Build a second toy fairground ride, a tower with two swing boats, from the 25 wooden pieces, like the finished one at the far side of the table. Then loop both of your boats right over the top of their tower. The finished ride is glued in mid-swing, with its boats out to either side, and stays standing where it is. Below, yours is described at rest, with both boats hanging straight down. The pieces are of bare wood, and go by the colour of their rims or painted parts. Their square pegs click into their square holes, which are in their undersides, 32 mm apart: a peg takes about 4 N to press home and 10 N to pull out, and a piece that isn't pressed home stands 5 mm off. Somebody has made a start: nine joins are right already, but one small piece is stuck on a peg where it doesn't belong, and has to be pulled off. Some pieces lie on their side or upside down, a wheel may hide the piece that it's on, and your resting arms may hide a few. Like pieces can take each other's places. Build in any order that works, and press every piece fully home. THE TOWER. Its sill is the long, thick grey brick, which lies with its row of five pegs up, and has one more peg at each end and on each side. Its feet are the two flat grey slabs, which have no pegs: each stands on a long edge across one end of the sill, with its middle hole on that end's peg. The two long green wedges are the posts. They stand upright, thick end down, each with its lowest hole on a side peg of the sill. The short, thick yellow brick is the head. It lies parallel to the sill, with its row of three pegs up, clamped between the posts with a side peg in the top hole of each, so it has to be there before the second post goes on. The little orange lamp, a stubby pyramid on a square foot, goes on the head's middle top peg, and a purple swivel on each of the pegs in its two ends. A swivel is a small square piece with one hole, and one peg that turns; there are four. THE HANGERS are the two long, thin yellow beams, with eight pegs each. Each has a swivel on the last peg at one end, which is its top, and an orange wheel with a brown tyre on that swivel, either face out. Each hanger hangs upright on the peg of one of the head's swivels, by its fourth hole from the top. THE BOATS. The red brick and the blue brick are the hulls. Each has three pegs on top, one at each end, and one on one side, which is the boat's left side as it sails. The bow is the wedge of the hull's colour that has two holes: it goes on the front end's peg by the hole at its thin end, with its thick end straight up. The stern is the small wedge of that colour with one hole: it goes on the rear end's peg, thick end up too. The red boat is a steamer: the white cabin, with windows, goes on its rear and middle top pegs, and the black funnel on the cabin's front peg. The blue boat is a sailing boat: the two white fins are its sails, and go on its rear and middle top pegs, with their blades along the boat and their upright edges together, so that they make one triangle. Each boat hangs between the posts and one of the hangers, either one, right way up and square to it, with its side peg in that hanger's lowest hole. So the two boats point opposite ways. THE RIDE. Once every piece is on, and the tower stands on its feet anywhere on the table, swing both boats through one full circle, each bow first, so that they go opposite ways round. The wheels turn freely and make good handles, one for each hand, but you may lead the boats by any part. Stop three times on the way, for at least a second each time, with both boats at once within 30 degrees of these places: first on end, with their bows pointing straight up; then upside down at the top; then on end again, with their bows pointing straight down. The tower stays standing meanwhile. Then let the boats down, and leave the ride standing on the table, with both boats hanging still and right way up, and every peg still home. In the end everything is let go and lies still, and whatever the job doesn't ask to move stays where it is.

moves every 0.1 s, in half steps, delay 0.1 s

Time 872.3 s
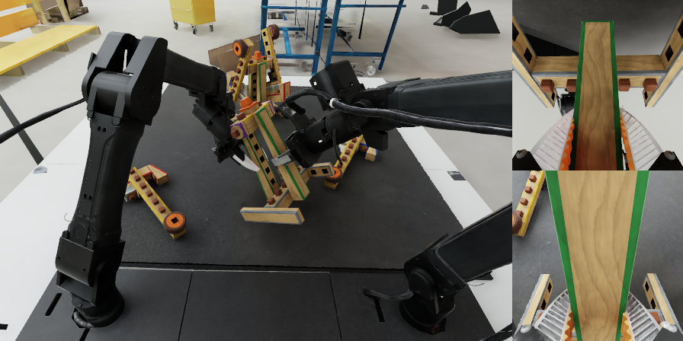C539 R513591375442571540556499583031 L503601381574552457552498585031

hold
hold
hold
hold
hold
hold
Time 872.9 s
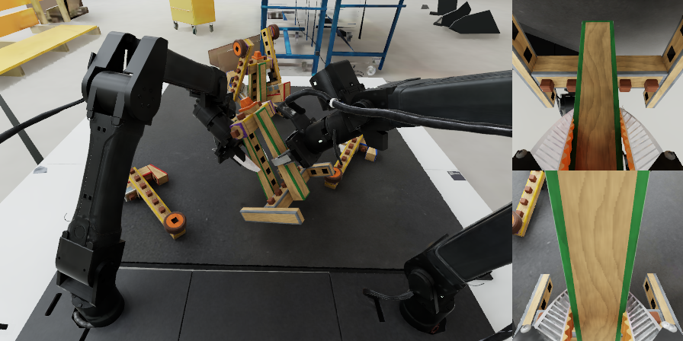C539 R513591375442571540556499583031 L503601381573552457552499586031

L502496501
hold
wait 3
R499500502 L505492498
L508488495498498495490
R497500501 L511484494496500494490
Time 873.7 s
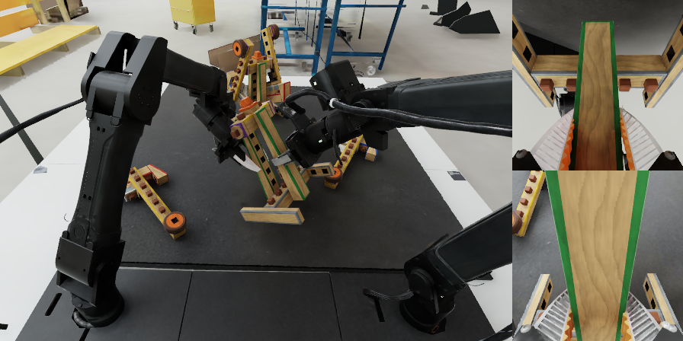C539 R513591375442571540556499583031 L503601381574552457551499586031

R497500501500498500490 L514482491497500492490
R497500503 L517478489497500492490
R497500503 L520474486495500492490
R497500503 L520476488495502492490
R497502503 L518476488495502492490
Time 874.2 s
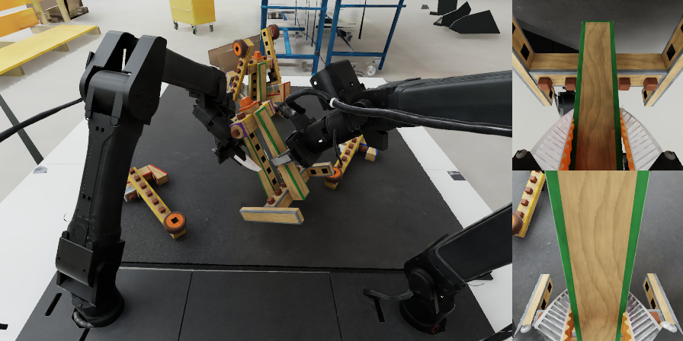C539 R513590375442570540556499583031 L503601380574551457550499586031

R495500502 L518476488495502490490
R495502502 L520476488495502492490
R497500503 L518476488495502492490
R497502503 L520476488495502490490
R497500503 L520476488495502490490
R497500503 L520476488495502490490
R497500503 L518476488495502492490
R495502502 L518476488495502492490
R493500502502498501490 L520470488495500490490
R490500503501496503490 L520464486494500487490
R490500503 L520460486492500486490
R489500502 L520454486492498486490
R487500501500494504490 L520448486491498484490
R485500501502494505490 L520446486489498483490
R485500501500494504490 L520446486489498483490
R484500502500494504490 L522446487489498483490
R484500502500494504490 L523446485489498483490
R485500501500494504490 L520446486489498483490
R485500501500494504490 L520446486489498483490
R484500502500494504490 L522446487489498483490
R484500502500494504490 L523446485489498483490
R485500501500494504490 L520446486489498483490
R485502501500494504490 L518444486489498483490
R484504498500492504490 L516442487489496483490
R482506497499492504490 L514440486489496483490
R482508495499492504490 L511438487489496483490
R482508495499492504490 L514438486489496483490
R485510494497492503490 L512448490491496486490
R488512493496494500490 L512452490489496485490
R488514493496494500490 L512454490489496485490
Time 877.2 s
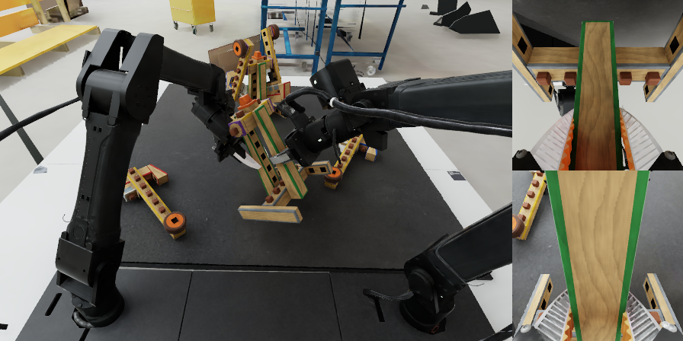C539 R512590375440569541555499583031 L503598380575551458550499587031

R488514493496494500490 L512454490489496485490
R488512493496494500490 L512454490489496485490
R488514493496494500490 L512454490489496485490
R488514493496494500490 L512454490489496485490
R490514494496494500490 L512454490491496486490
R490514494496494500490 L512458492491496486490
R491516495496494499490 L514460492491496486490
R493518495496496499490 L514462492491496486490
R493518495496496499490 L514462492491496486490
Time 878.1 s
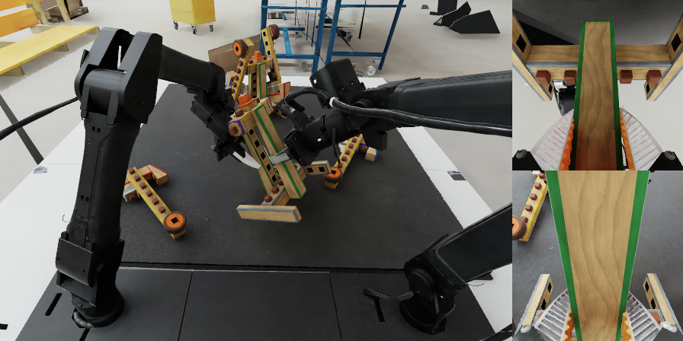C539 R511589375439568540555499584031 L503598380575551457550499587032

R493520495494496498490 L514468491494500489490
R493522495493498495490 L515476489498504493490
R495524496491498495490 L516480487501506496490
R495528496491500495490 L517486485504508500490
R496530499490500492490 L517490483508510501490
R496532499490502492490 L516498480511514504490
R498532499490502492490 L517498483511512504490
R500532500490502492490 L517498485509512504490
R500530500490502492490 L517496485510512502490
R500530500492500493490 L517496485511512500490
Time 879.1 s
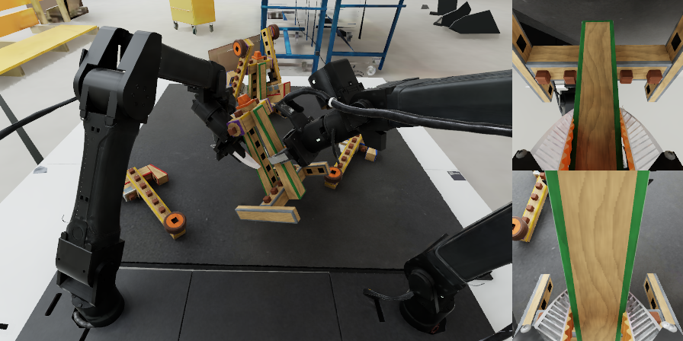C539 R511589374439569540555501583031 L503597379573553457551500586031

R500530500493500491490 L516498487511512500490
R500530500493500491490 L516496487511512500490
R500530500493500491490 L517496485511512500490
R500530500493500491490 L516498487511512500490
R500530500493500491490 L516496487511512500490
R499526504494502493490 L523482479503508499490
R497524507496502494490 L530472471497506497490
R494522510498502495490 L534464468493504495490
R493520512 L538456463490504494490
R492520514 L541452460485502494490
R492520514 L541454460484502492490
R491518518501504496490 L541456460487504491490
R490516522503506499490 L541458460487506489490
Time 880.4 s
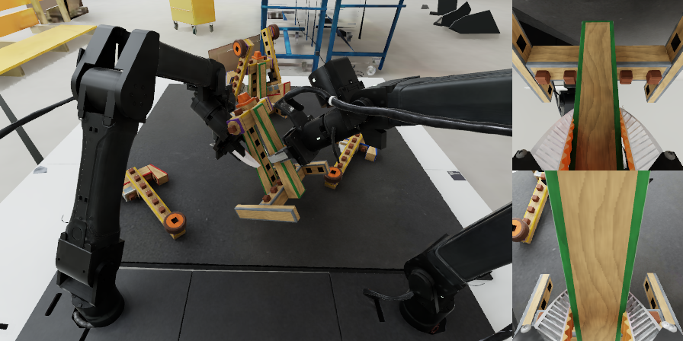C539 R511589374439569540555501583031 L503597379573554458550500587031

R485514527504506500490 L541458460490508488490
R485512527504506500490 L542458458490508488490
R485512527504506500490 L539456459486508486490
R485512527504506500490 L539456459485510483490
R485512527504506500490 L541456460483508483490
R487512529504506500490 L540454462481504482490
R487514527504506500490 L542456463482502485490
R487514527504506500490 L543456461482500485490
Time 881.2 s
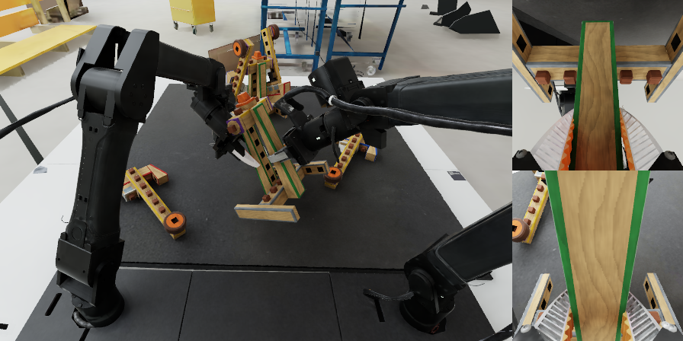C539 R511588374439569540555501583031 L503596379573554458550500587031

R487514527504506500490 L543458461484502485490
R487514527504506500490 L543458461484506485490
R487514529504506500490 L543458461484506485490
R487514529504506500490 L543458461484506485490
R487514529504506500490 L543458461484506485490
R487514529504506500490 L543458461484506485490
R487514527504506500490 L543458461484506485490
R487514529504506500490 L543458461484506485490
R487514529504506500490 L543458461484506485490
R487514527504506500490 L543458461484506485490
R491512522 L527478474492506493490
R494512517503504499490 L517496485496506499490
R496512511501502498490 L508508490500506504490
R496512511 L508508490500506504490
R497512507 L501518496503506508490
R500512506500500496490 L495526502506506511490
R500512504 L492534505508506514490
R501512503 L486538508509506516490
R502512501 L485542511511506517490
R503512499498500495490 L482546512512506520490
R503510499 L479550516514506520490
R503510497498498495490 L476556519513506522490
R504510495498498495490 L473558520515506523490
R504510495498498495490 L473558520515506523490
R504510495498498495490 L473558520515506523490
R504510495496498494490 L473558520515506523490
R504510495496498494490 L473558520515506523490
R504510495496498494490 L473558520515506523490
R504510495498498495490 L476556519515506523490
R504510495498498495490 L476554519513506522490
R504510495498498495490 L476554517513506522490
R504510495 L488526508506504511533
R504510495 L500500500500500500533
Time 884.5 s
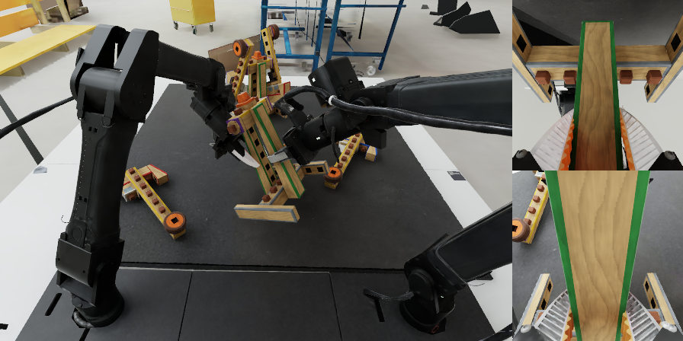C539 R510588374439569539555501584031 L502597379572555458550500587037

R503508497 L502498501498498499522
R501504503
R500500504 L485488511
R500500506 L467478524
R500500506 L448462529504500501500
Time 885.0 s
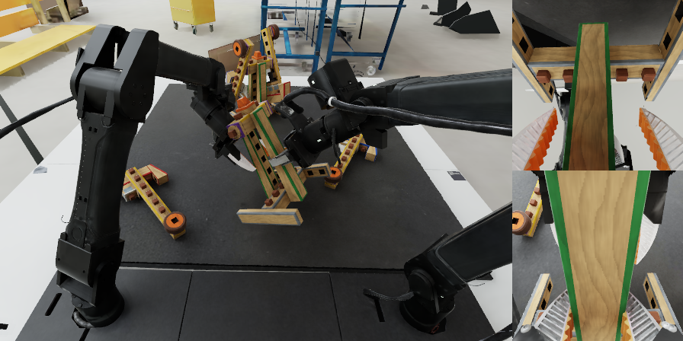C539 R511590373440571537554501584031 L502596380573555459551498586063

R498498506 L429460528503500503500
R498500506 L421470510506500507500
R500498506 L424476497509502510500
R499498508 L430480486517504513500
R500498506 L433470480523504513500
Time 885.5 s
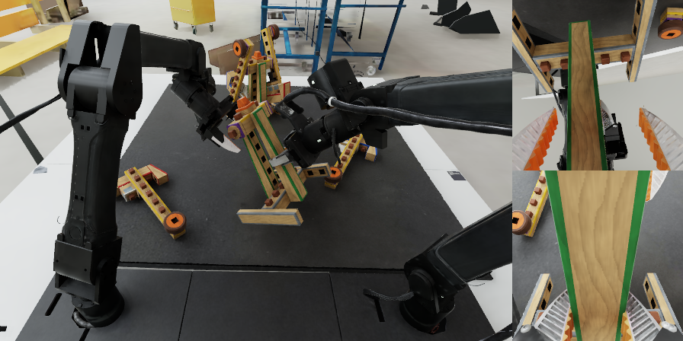C539 R511590373440571537554501584031 L492588387576556466548487587063

R499498508 L430468475529504513500
R499498508 L428472476530502516500
R499498508 L421480476536502518500
R499498508 L417482481542500518500
R499498508 L438494489532500517500
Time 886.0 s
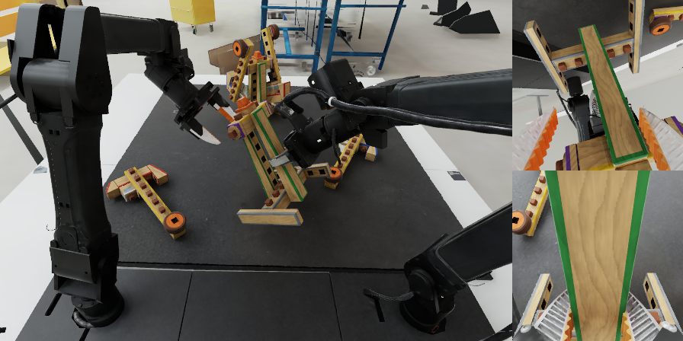C539 R511590373440571537554501584031 L481580383574563478549472582063

R499498508 L460504499522502515500
R499496508 L478516507510502512500
R498494506 L483522506506502511500
R498494506 L483522504505500510500
R498494506 L485520505503500510500
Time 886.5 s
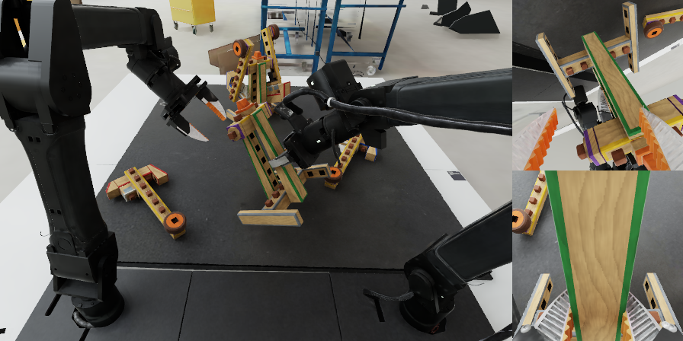C539 R511591373440571537554501584031 L477577382573567485550464579063

R498494506 L484520502503500510500
R498494506 L484518502503500510500
R504474527515504506490 L486520503503500510500
R511454549530506511490 L484520502501498509500
R514440559537506514490 L484518502501498509500
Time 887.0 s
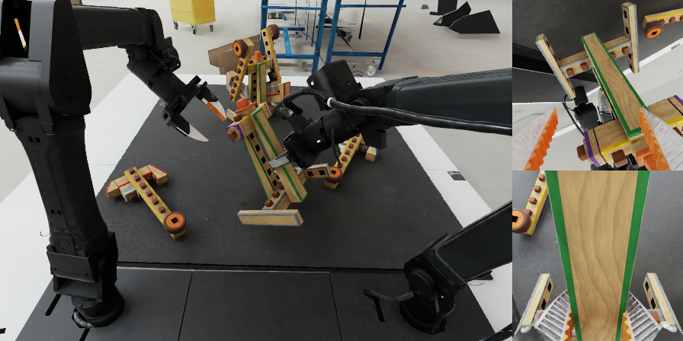C539 R511590373440571538554501584031 L477577382573567485550463578063

R516432564544508515490 L484518502500498511500
R517432551542506514490 L486518503503498510500
R516432543541504511490 L486518503503498510500
R520436538539506511490 L486518503501498509500
R521442536537506510490 L484516502500498511500
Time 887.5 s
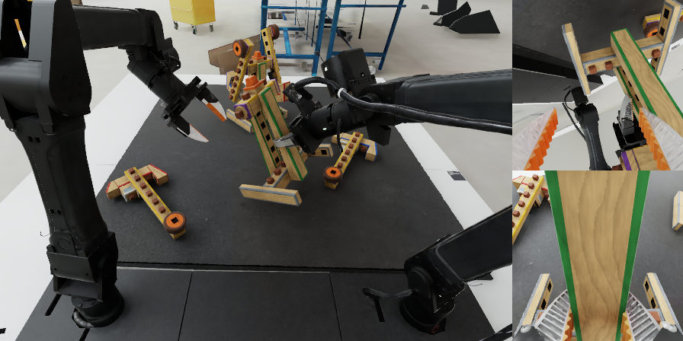C539 R514582383438559551557489582031 L477577382573567485550463578063

R522444532537506510490 L484516502500498511500
R523446530538508508490 L484516502501498509500
R523444528538508508490 L484516502501498509500
R523440528538508508490 L484516502501498509500
R528436532538510508490 L486516503501498509500
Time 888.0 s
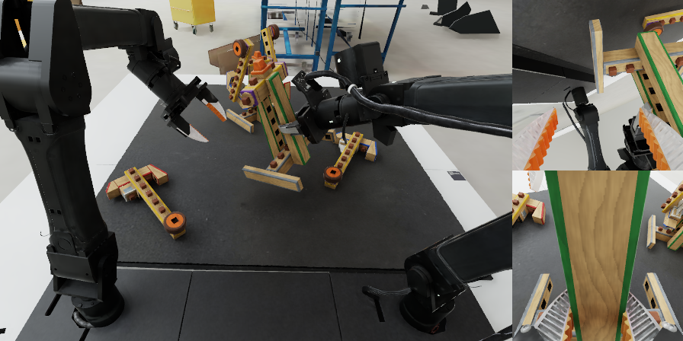C539 R517576388438549560559479578031 L477578382572567485550463578063

R529436530540510507490 L486514503501498509500
R530434527540510507490 L486514503501498509500
R531434525540510507490 L487512501501498509500
R531432525540510507490 L489512502502498507500
R532430523541510505490 L489512502502498507500
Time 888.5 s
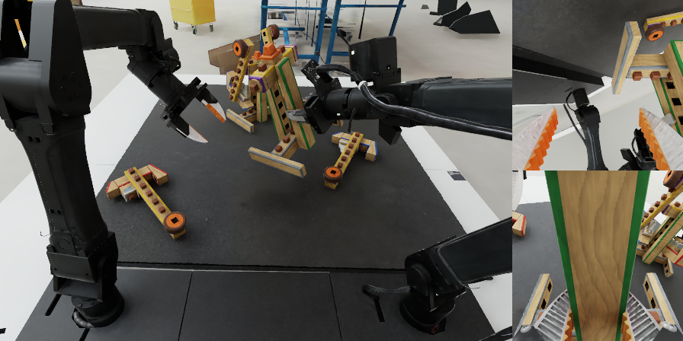C539 R521569392439539569562470572031 L476578382572568485551464578063

R533428521541512505490 L489512502500498506500
R533426519541512505490 L489510502500498506500
R536424518543514506490 L489510502500498506500
R540424520543516506490 L489510502502498507500
R544418519547518505490 L489510502502498507500
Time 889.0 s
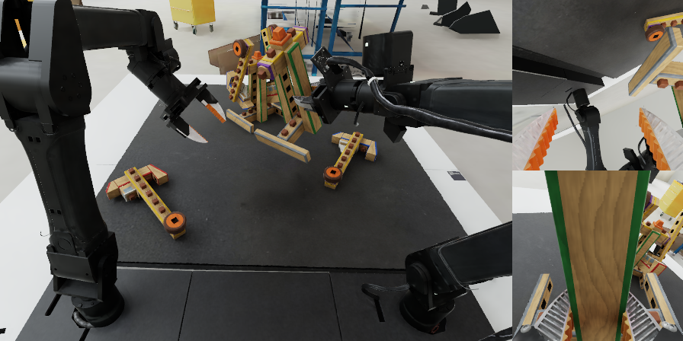C539 R525562396441528576565460565031 L476578382572568485551464578063

R549412519549520506490 L489510502500498506500
R556402526552528509490 L489510502500498506500
R561394530555534513490 L489510502500498506500
R551412539545542522490 L489510502500498506500
R542434546533548530490 L489510502500498506500
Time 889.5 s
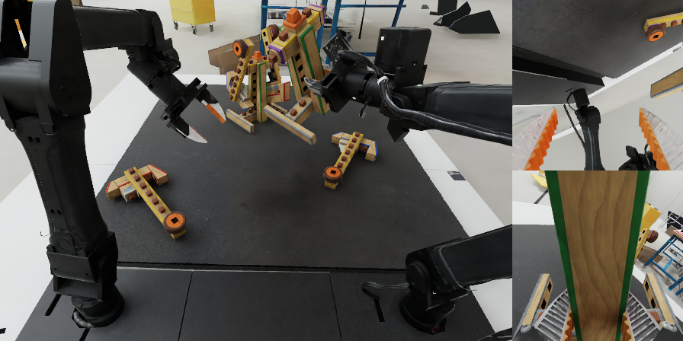C539 R531553400448512584571451551031 L476578382571568485551464578063

R520474548513548537490 L491508501
R502512550499546542490 L493506502
R488534538488542543490 L496504500
R487536529486542542490
R498516521494538538490
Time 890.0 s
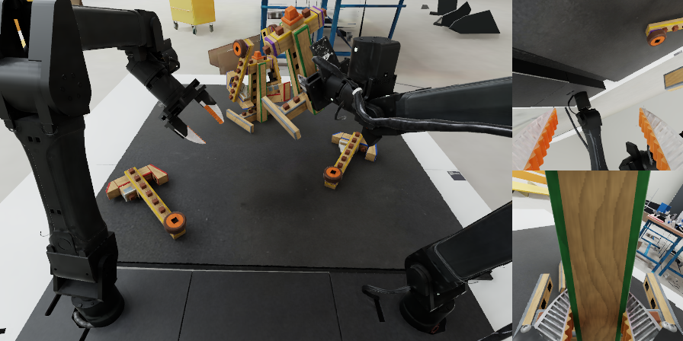C539 R528558408464510593585462537031 L475579383570570485551465578063

R495510518496538537490
R492512514498538538490
R484516513496538537490
R480520507497538535490
R481518505500540534490
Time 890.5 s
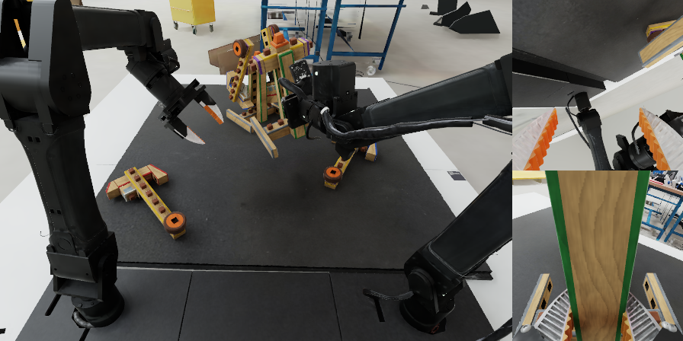C539 R520573409475522594593477530031 L475579383570570485551465578063

R483510504502540533490
R484512498504542534490
R485514494505544532490
R493506495508540529490
R493512491509540527490
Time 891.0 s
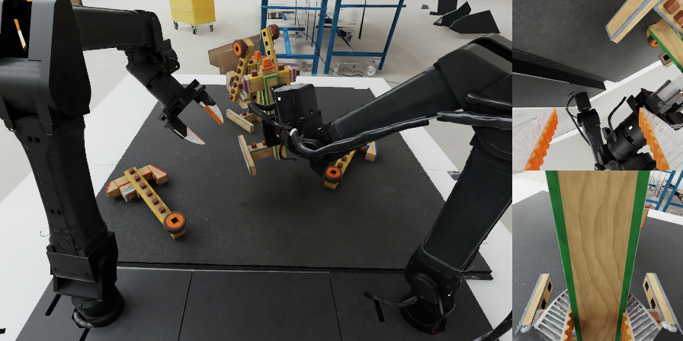C539 R511586406485531594597486520031 L475579383570570485552465578063

R494516487511542526490
R491520484512542524490
R499508487511538521490
R513504494514534520490
R523500502515532517490
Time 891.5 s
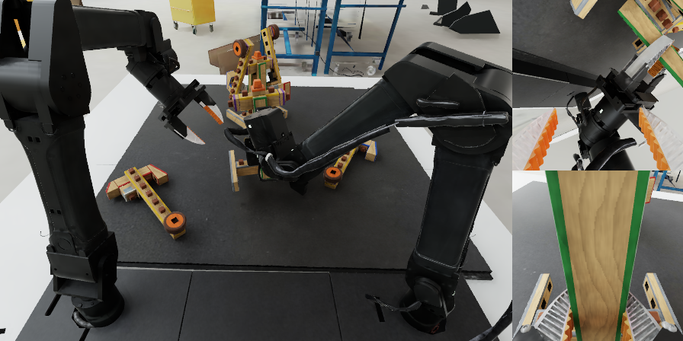C539 R504596401493533594599493510031 L475579383570570485552465578063

R525506503516530515490
R522510500513526511490
R520506497513524509490
R522502498513522509490
R524500499513522509490
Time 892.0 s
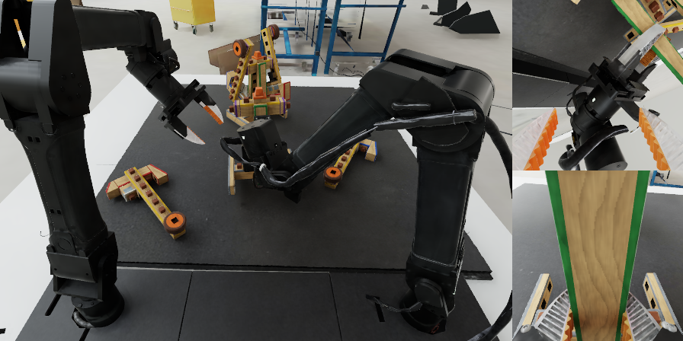C539 R504601401498532595600496504031 L475579383570570485551465579063

R525502497512522507490
R527504496510522506490
R528506494510520506490
R527502496510520506490
R529498496511520504490
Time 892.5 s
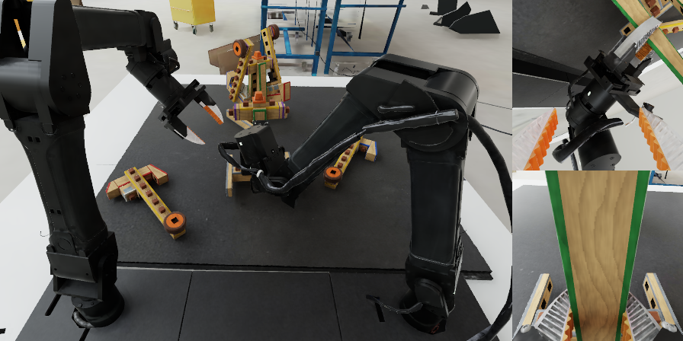C539 R503604401498531595600498502031 L475579383570570485551465579063

R532496495509520504490
R532494495509520504490
R532494495509518504490
R532494495510518502490
R532494495508518501490
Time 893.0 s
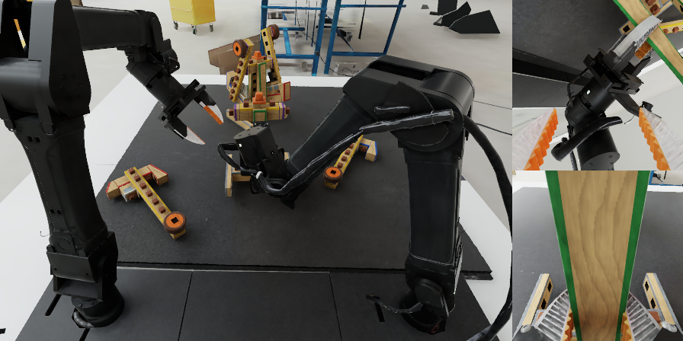C539 R503604401499530595600499502031 L475579383570570485551465579063

R532496495508518501490
R533496493508518501490
R533498493508518501490
R532496495508518501490
R532496495508518501490
R533498493506518500490
R533498493506518500490
R533498493506518500490
R532498495506518500490
R532498495506518500490
R530498494506516500490
R530498494507516498490
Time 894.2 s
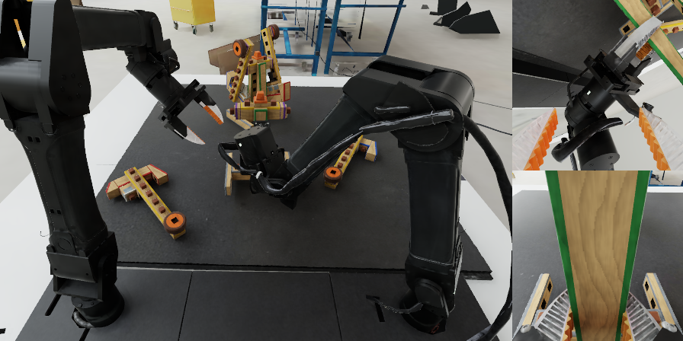C539 R503603401499529596600500501031 L475579383570570485551465579063

R528498494507516498490
R528498494507514498490
R527500496506514500490
R527500496504514500490
R527500496505514498490
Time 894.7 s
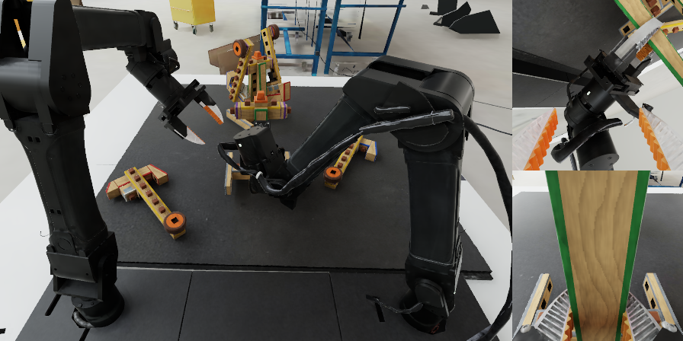C539 R503603401500529596600500500031 L475579383570570485551465579063

R527502496505514498490
R527500496505514498490
R527502496505514498490
R527500496505514498490
R527500496505514498490
R527502496505514498490
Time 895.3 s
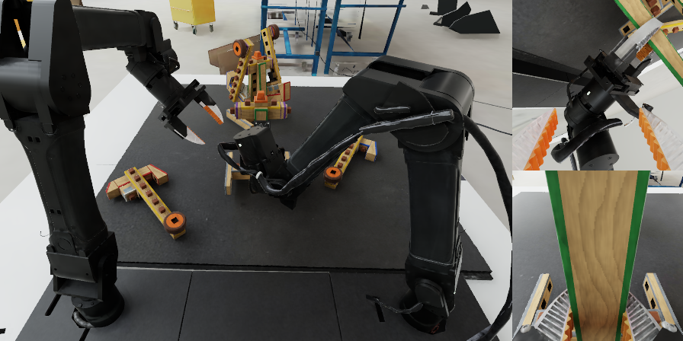C539 R503603401500529596600500500031 L475579383570570485551465579063

R527502496505514498490
R527500496505514498490
R527500496505514498490
R527502496505514498490
R527502496505514498490
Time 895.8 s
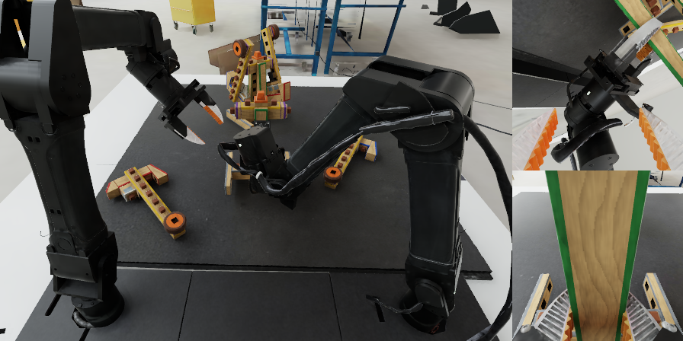C539 R503603401500529596600500500031 L475579383570570485551465579063

R527502496505514498490
R527500496505514498490
R527500496505514498490
R526502495504512500490
R523502496504512500490
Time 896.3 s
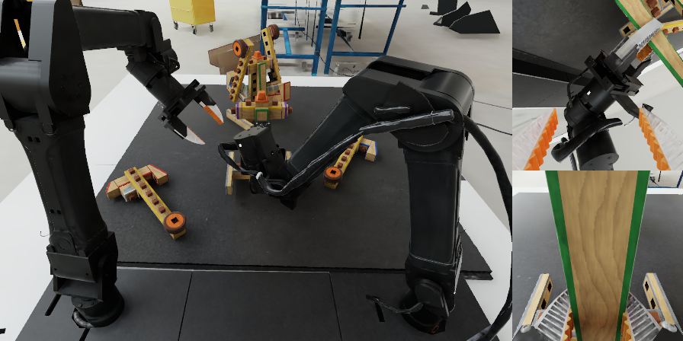C539 R504603401501528596600500499031 L475579383570570485551465579063

R523502496504510500490
R521500495504510500490
R520500497503510499490
R520500497503510499490
R520500497503510499490
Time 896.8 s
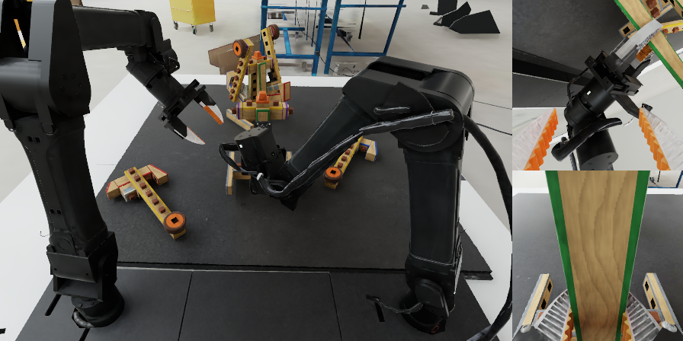C539 R504603401502528596600500498031 L475579383570570485551465579063

R519512496504510500490
R517520496504510500490
R515526495504512500490
R517520494504510500490
R517514494504510500490
R519510496506510500490
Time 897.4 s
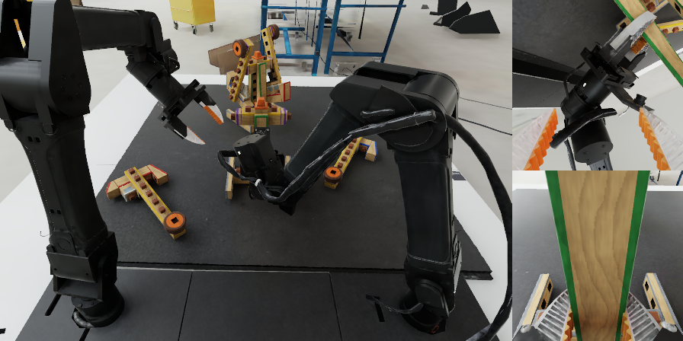C539 R504607401502528596600500498031 L475579383570570485551465579063

R520514497506512500490
R520516497504510500490
R521516495504510500490
R521510495504510500490
R521510495503510499490
